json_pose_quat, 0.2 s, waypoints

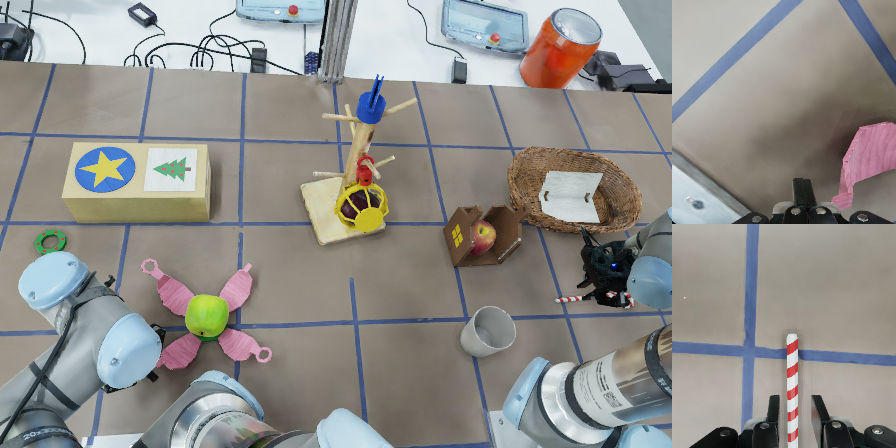R 353 -516 51, 0 0 -100, 100 7 0, 25. L 210 386 64, -18 -22 -96, 78 -63 0, 0. Camera 1 199 954, 49 -16 -86, -8 -99 14
{"right": {"position": [0.353, -0.516, 0.051], "rotation": [0.001, -0.684, -0.730, -0.001], "gripper": 0.025}, "left": {"position": [0.210, 0.386, 0.064], "rotation": [0.063, 0.893, 0.427, -0.130], "gripper": 0.000}}

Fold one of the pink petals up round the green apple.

{"right": {"position": [0.353, -0.517, 0.051], "rotation": [0.001, -0.684, -0.730, -0.002], "gripper": 0.026}, "left": {"position": [0.222, 0.374, 0.072], "rotation": [0.053, 0.895, 0.429, -0.111]}}
